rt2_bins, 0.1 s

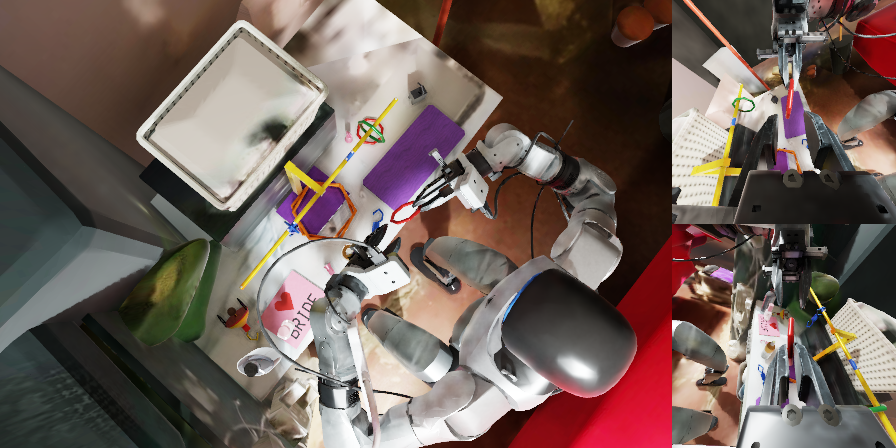R 232 -72 251, 27 91 -32, 90 -12 42, 6. L 240 2 265, 4 -93 -38, -89 14 -44, 25. Camera 246 141 1170, 8 -11 -99, -78 -63 0

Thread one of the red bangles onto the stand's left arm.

0 128 128 128 128 128 128 255 129 126 127 129 128 127 182
